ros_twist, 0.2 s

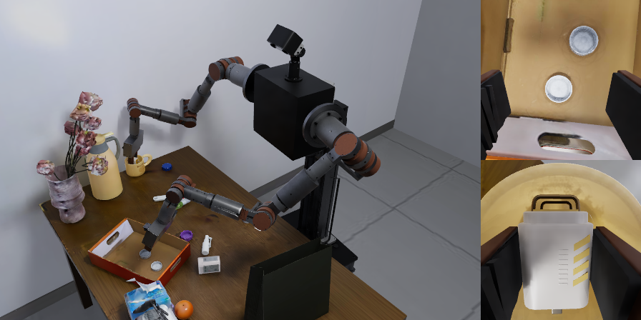R 587 -617 81, 14 -13 -98, -69 -72 0, 34. L 740 53 143, 25 -33 -91, -81 -59 -1, 57. Base. Head 0 50. Camera 1062 1205 1307, -43 -70 -56, -85 53 0

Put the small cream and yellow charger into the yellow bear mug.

right_twist: {linear: {x: 0.002, y: 0.000, z: -0.027}, angular: {x: 0.00, y: 0.00, z: 0.00}}
right_gripper: {position: 0.028}
left_twist: {linear: {x: 0.000, y: 0.000, z: 0.000}, angular: {x: 0.00, y: 0.00, z: 0.00}}
left_gripper: {position: 0.056}
cmd_vel: {linear: {x: 0.000, y: 0.000}, angular: {z: 0.00}}
head: {pan: 0.00, tilt: 0.00}
